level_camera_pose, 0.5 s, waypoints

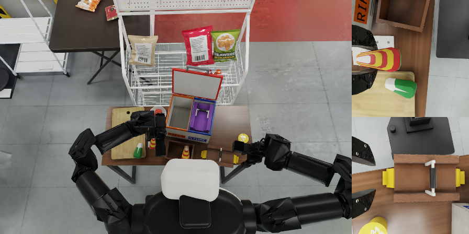R 335 1282 282, -17 99 3, 16 0 99, 47. L -131 1241 376, -22 98 1, -97 -22 -7, 35. Camera 1347, -1 93 38, 100 1 0
R584820321483599503516500599047 L467810344478598501403478493035

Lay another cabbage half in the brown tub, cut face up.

R584820321483599503516500599048 L491811336471596504405470513031
